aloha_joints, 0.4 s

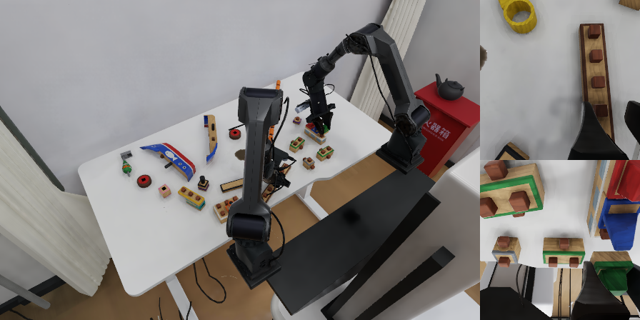R joints 7 133 -71 2 59 3, 266 -266 84, -49 -2 -87, 4 -100 0, 30. L joints -42 131 -37 18 -31 7, 207 36 52, 19 -47 -86, -93 -37 0, 37. Camera -257 508 932, 53 -37 -77, -57 -82 0
[-0.730, 2.281, -0.639, 0.321, -0.548, 0.115, 0.30, 0.121, 2.325, -1.231, 0.039, 1.029, 0.045, 0.24]

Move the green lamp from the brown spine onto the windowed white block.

[-0.730, 2.281, -0.639, 0.321, -0.548, 0.115, 0.29, 0.111, 2.367, -1.258, 0.016, 1.029, 0.032, 0.00]
